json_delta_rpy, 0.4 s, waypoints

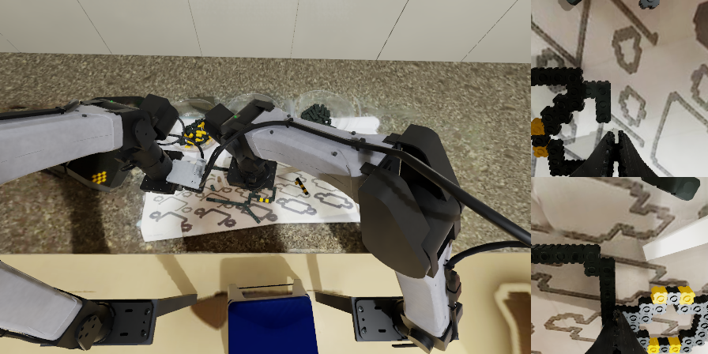R 291 8 22, -1 -1 -100, -18 -98 1, 0. L 290 197 16, -7 -11 -99, -98 17 5, 5. Camera 72 -5 575, 40 -3 -91, -1 -100 3

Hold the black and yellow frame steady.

{"right": {"position": {"x": -1.9, "y": -1.8, "z": -4.2}, "rotation": {"roll": -0.5, "pitch": 0.5, "yaw": 0.0}}, "left": {"position": {"x": 12.9, "y": -1.0, "z": -2.1}, "rotation": {"roll": -0.7, "pitch": -2.8, "yaw": 0.1}, "grip": 0.00}}
